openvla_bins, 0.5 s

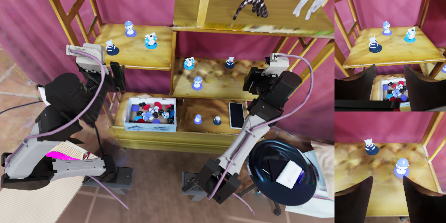R 342 -133 717, 7 -74 67, 100 6 -4, 59. L -166 -139 558, 16 -87 47, 99 15 -7, 58. Camera 900, 1 -54 -84

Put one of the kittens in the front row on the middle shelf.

96 101 141 118 150 163 176 128 128 128 128 128 128 171
